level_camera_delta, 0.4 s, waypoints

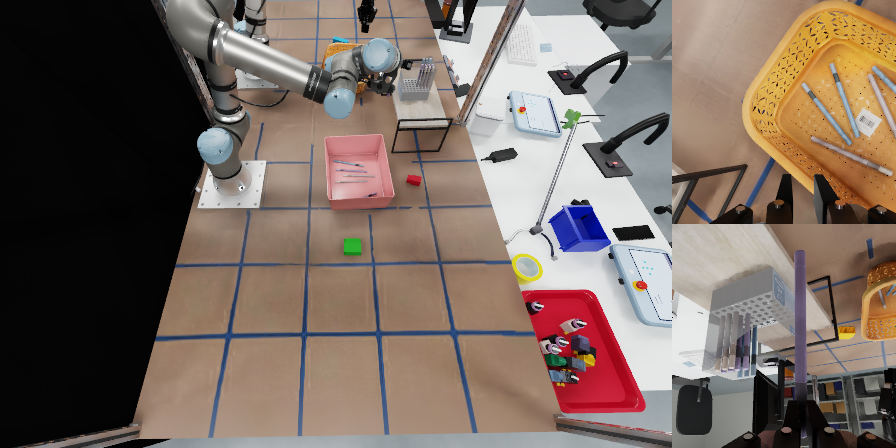R 211 608 995, 34 54 77, -91 -3 41, 7. L 132 740 1464, -7 90 -42, -48 34 81, 17. Camera 979, -1 87 49, 100 1 0

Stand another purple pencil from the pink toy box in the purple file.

R605442607530504482493 L444644588525464532501
